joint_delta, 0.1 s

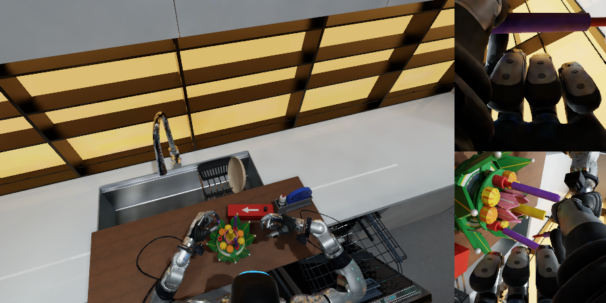R joints -42 -72 15 -17 61 21 45, 234 -59 238, -59 79 -17, -80 -60 1, 18, tips 14 -91 142, 11 -119 140, 12 -90 92, 28 -90 92, 44 -95 87. L joints -9 49 22 -53 -40 42 -8, 269 100 249, 16 -97 -20, 92 8 37, 10, tips -5 101 132, -7 122 131, 0 97 84, 14 99 85, 28 102 82. Camera -56 61 1038, 63 1 -78, 1 -100 -1

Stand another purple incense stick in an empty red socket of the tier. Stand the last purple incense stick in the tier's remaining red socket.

R500500500500500500500504t500500500i500500500m500500500 L440544568515308639511490t500500500i500500500
